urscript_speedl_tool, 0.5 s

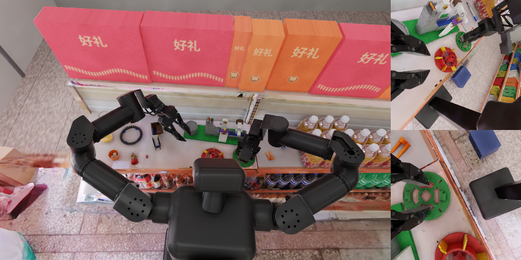R 266 1071 508, -1 100 0, -90 -1 44, 48. L -38 958 555, 61 73 -32, -62 18 -76, 32. Camera 1088, 1 85 53, 100 -1 0

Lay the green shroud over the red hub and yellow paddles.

speedl(in_tool([0.000, -0.001, 0.012, 0.00, 0.00, 0.00]), a=5) # right
rq_move(134) # right
speedl(in_tool([0.000, 0.000, 0.000, 0.00, 0.00, 0.00]), a=5) # left
rq_move(174) # left
